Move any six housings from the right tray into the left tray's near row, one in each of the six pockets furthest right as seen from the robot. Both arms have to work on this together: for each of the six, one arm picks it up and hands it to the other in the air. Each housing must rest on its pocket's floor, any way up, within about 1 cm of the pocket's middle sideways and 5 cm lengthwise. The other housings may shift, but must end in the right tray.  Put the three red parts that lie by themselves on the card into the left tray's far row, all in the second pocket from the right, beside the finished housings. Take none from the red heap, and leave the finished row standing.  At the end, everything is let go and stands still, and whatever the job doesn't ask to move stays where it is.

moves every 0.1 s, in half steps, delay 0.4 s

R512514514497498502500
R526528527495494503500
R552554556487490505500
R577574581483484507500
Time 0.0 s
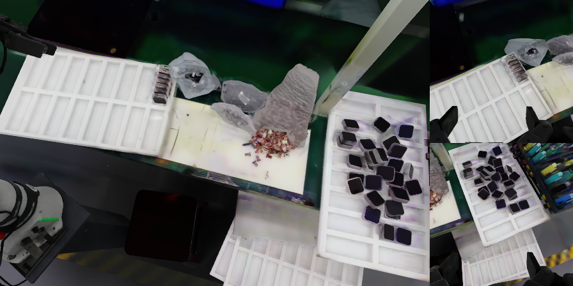C571 R587627222526589538581501441089e491574106 L410622350530587539580499440089e338574217

R598590599477480508493
R614600610473478508493
R624604616469476510491
R629606620468476509500
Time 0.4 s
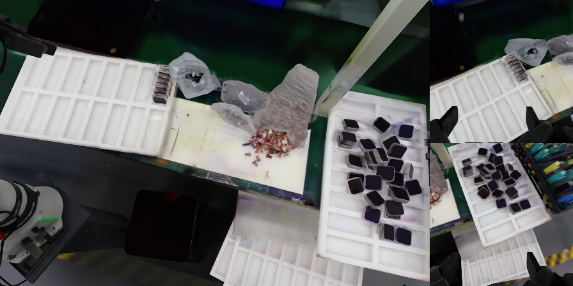C571 R589631225524590536582501443089e496569111 L410622350530587539580499440089e338574217

R633606623471476509494
R631606624473478508500
R629606625473478508495
R629604625474476507500
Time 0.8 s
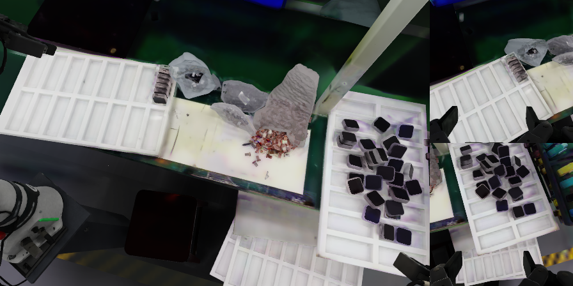C571 R600645238516595528587500451080e515552131 L410622350530587539580499440089e338574217

R626604624474476507495
R623604622473476508500
R615604617474478510494
R610604611475478509500
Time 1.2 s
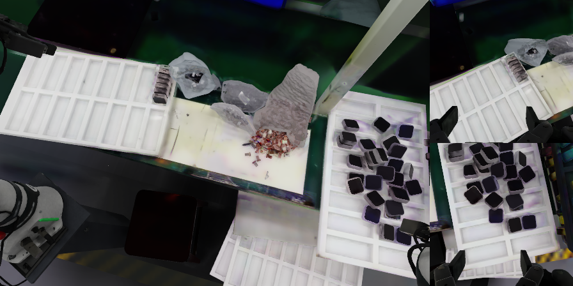C571 R616660253509598517592498460074e535548162 L410622350530587539580499440089e338574217

R588602588482482508500
R568596568486486508500
R545584544492492507500
R528570530497494506500
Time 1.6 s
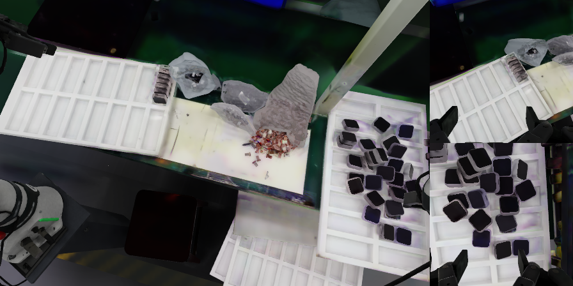C571 R630676268505600505595497470068e548557190 L410622350530587539580499440089e338574217

R518538520501496506500
R511514516503496505500
R511496515
R508488514
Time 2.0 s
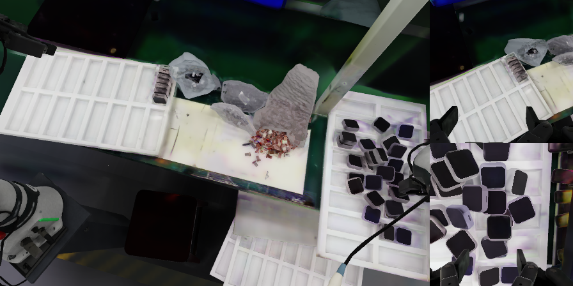C571 R639692276503600497597496476066e557571206 L410622350530587539580499440089e338574217

R505488513
R503490510
R501492506
R501496502
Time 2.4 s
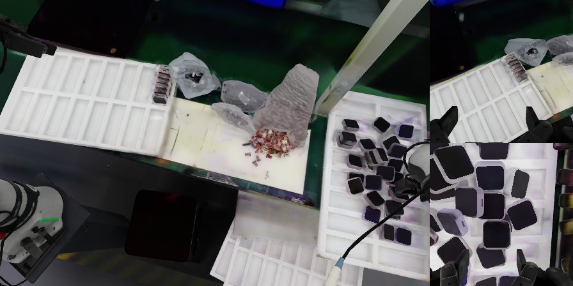C571 R640696277502600496597497476066e559575209 L410622350530587539580499440089e338574217

hold
hold
hold
hold
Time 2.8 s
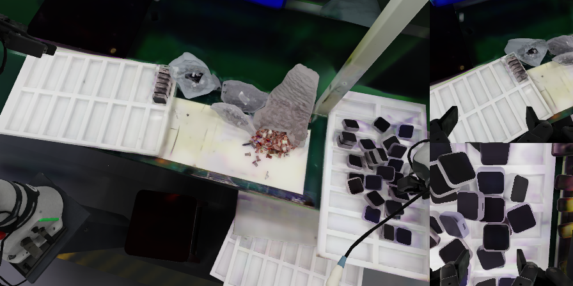C571 R641695278501600498597498477066e560575208 L410622350530587539580499440089e338574217

hold
hold
hold
hold
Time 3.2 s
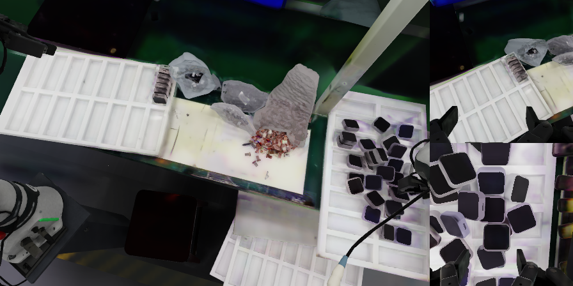C571 R641695278500600498597499478066e560575208 L410622350530587539580499440089e338574217

R503502501488500502500
R503506501475500505500
R509522500463502504500
R518538499455502502500
R521552497464502497500
R525558495476502493500
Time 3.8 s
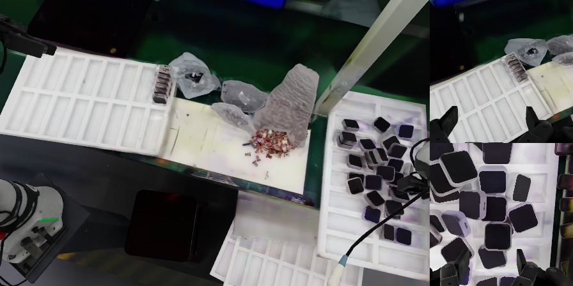C571 R640695278498600496598501478066e561576209 L410622350530587539580499440089e338574217

R523548492486502492500
R520534487491504491500
R518520488492504490500
R516514489494504490500
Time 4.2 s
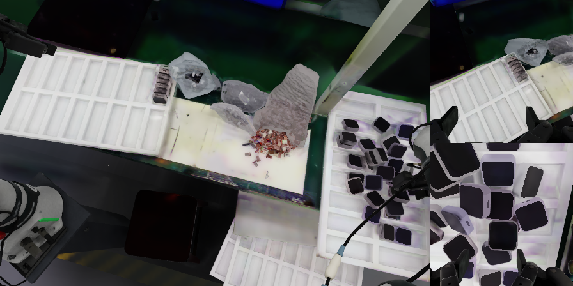C571 R639699278493598481598503479066e564584215 L410622350530587539580499440089e338574217

R516516491495504491500
R516518491497502490500
R517516493497502490500
R518510495497502490500
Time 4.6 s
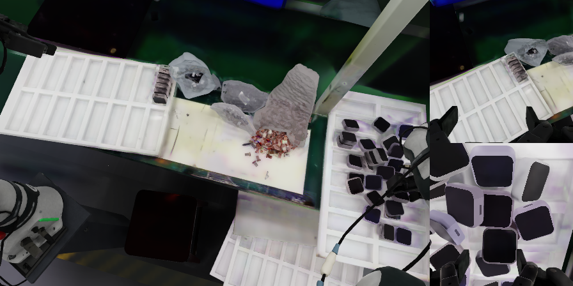C571 R639706277492597478598503479066e565590217 L410622350530587539580499440089e338574217

R518506495499502489500
R519502496499502489500
R519500496499502489500
R519500496499502489500
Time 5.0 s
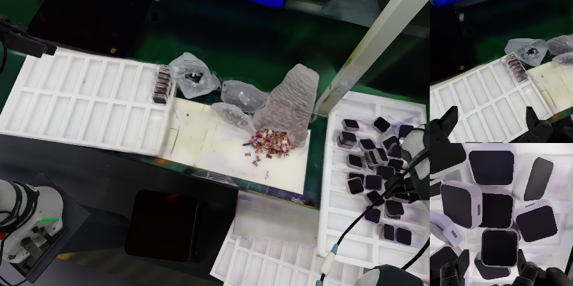C571 R639708276492597477598503479066e565591218 L410622350530587539580499440089e338574217

R514500497497502490500
R507502496499502494500
R503502496
R498502497
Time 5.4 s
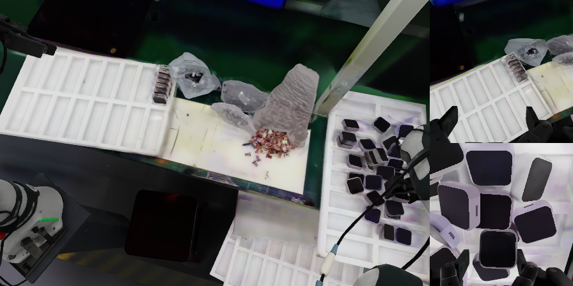C571 R640708276493597477598502479066e565591218 L410622350530587539580499440089e338574217

R495500496
R496500497
R496498497
R497496499
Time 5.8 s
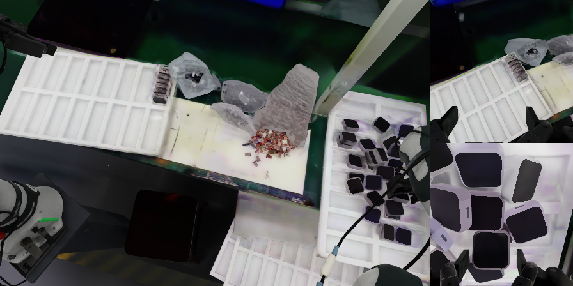C571 R642709276496597476597499478066e565591218 L410622350530587539580499440089e338574217

R499496498
R499496498
R497496499
R497496499
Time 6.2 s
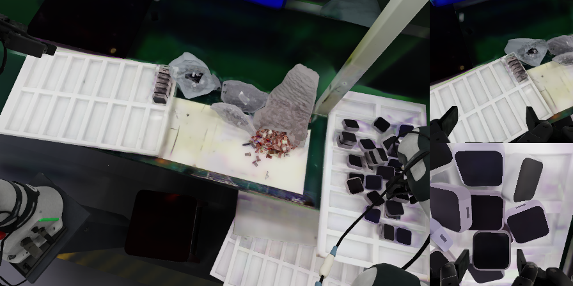C571 R641709276496597476597498478066e565591218 L410622350530587539580499440089e338574217

R497496499
R497496499500500500460
R497496499500500500460
R497498499500500500460
R498500501500500500460
R499502498498500501460
R500502500500500500460
R502480508500500500460
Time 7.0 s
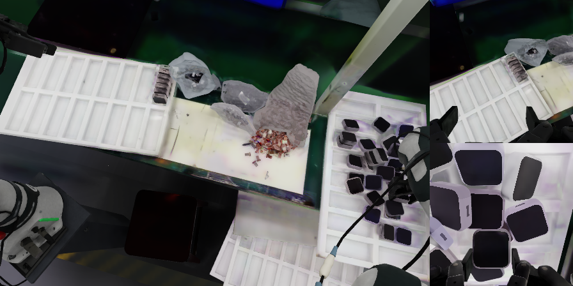C571 R641708276496597476597498477050e565590218 L410622350530587539580499440089e338574217

R503460514
R504430520 L512508498495500498500
R504406523 L527514494491502496500
R470390533504492507490 L555530488482504492495
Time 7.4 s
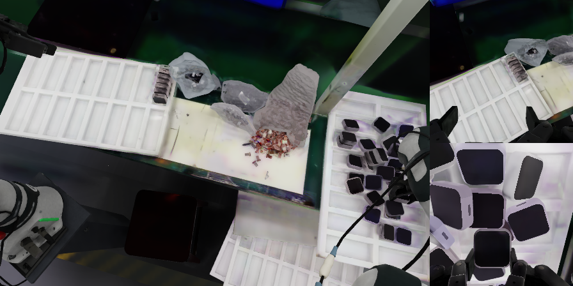C571 R641708276496597476597498478047e565590218 L410622350530587539580499440089e338574217

R438384541510484510490 L580542483474506490495
R386412550520470516490 L603552479465506487492
R345442550530460520490 L617556480460506486500
R317468545534452524490 L626556484459506484492
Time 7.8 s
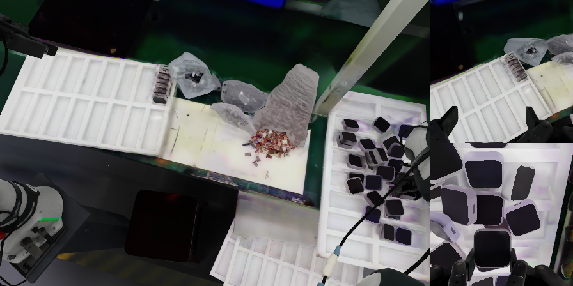C571 R642700278497597477598497478047e563587216 L411623349531588537579498439088e338573218

R307482544539450524490 L628556488456506483500
R307484539541450525490 L629556490456506483492
R311482539543450524490 L629556492455506484500
R316480539543450524490 L630556494457506485492
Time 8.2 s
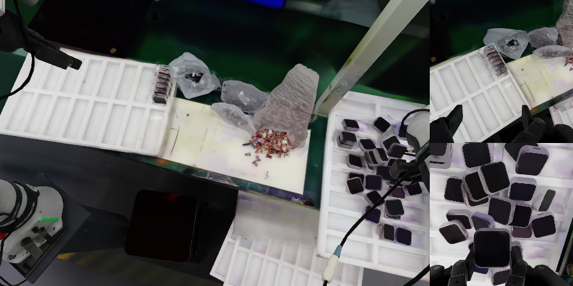C571 R628688287495599486600504491047e558577212 L424631344537590522576484437079e337566227

R319478541545452523490 L630558494457508485500
R325476543545452523490 L629560497460508486493
R327476544544452521490 L629560497460508486500
R333476545544452521490 L630560499462508485493
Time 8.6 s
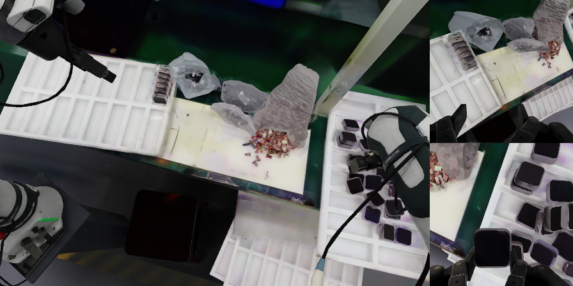C571 R599687296485599502597514517047e551567205 L441640339546589501572464441071e341556245

R335476549544452521490 L630560499462508485500
R335476553546452520490 L630562494460510486492
R337474557546452520490 L629562492460510486500
R339474560547452522490 L630562494460512486492
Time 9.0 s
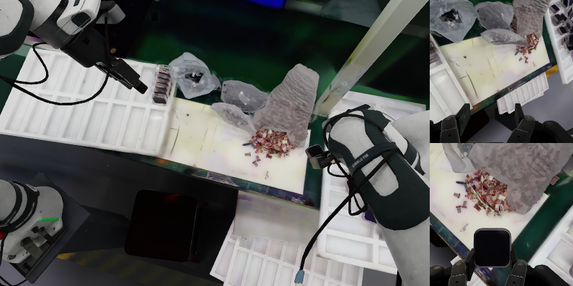C571 R570685303472595516588519544047e545561200 L458649335552583480566446448063e352549264

R338474563547454522490 L631562496462512485500
R343474567547454522490 L624558497464510485493
R345480571545456523490 L618556498466510485500
R375484567538464520490 L597544501473508488500
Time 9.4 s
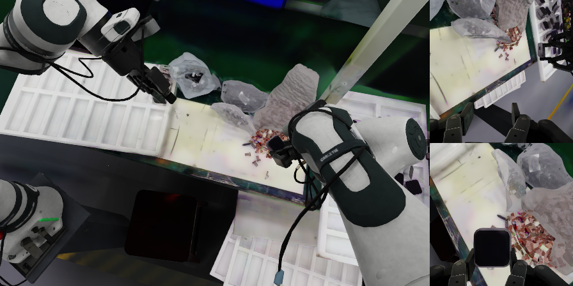C571 R543683309457587525572516567047e542560199 L475658331558572462560431459054e371547279

R403486568533472518490 L579534502478508489500
R449484560524484514490 L553516505487506493500
R480484555518492513490 L535502506494504494500
R500484550515498510490 L523490508497502495500
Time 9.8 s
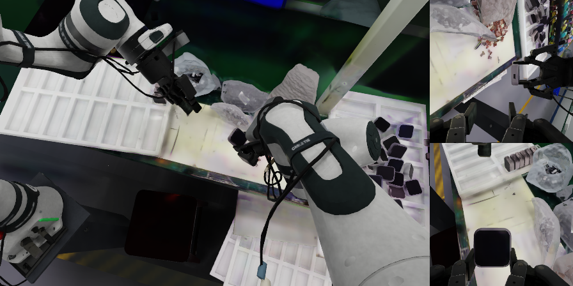C571 R517681314443577528552508585047e540560200 L491667329560560447554421471047e391552289

R505484545512500509490 L515484506499500494500
R506482543510500510490 L511484503497500495500
R503482542510500510490 L510486501497500495500
R502486536509500509490 L508488502
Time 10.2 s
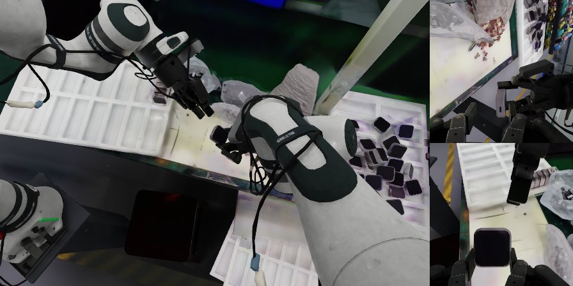C571 R507681316438573528543503590047e541562203 L497672329560556442552418475047e401557295

R501492522506500506490 L505494502
R499496510
R496496500
R495496496
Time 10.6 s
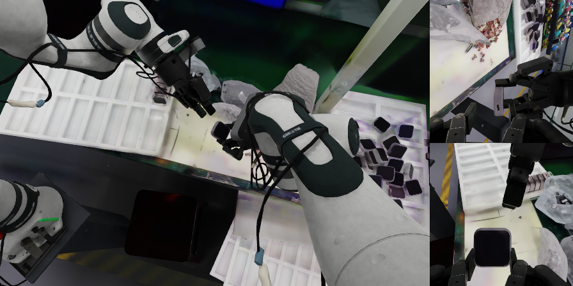C571 R507680320436571531544500590047e542563204 L499670329561554442551417476047e401557295

R496496493
R499498494
R501498493
R502498495
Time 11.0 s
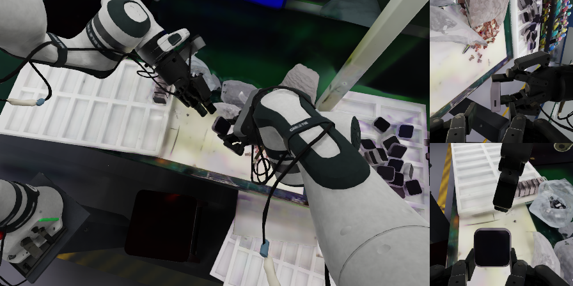C571 R508679323435569532544499590047e543565206 L499670329561553442550417476047e401557295

R502498495
R502498495
R502498495
R502498495
R502498495 L513508490
R502498495 L525514479
R502500495 L535522472
R502502495 L540528469
R502502495 L536532475
R503502496 L532532480
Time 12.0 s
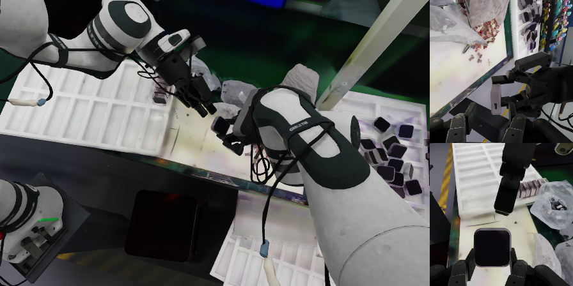C571 R507679323435568532543499590047e543565206 L500670328561553442550417477047e401558295

L521524488
L512516498505498502500
L506510503505498502460
L503506505505498502460
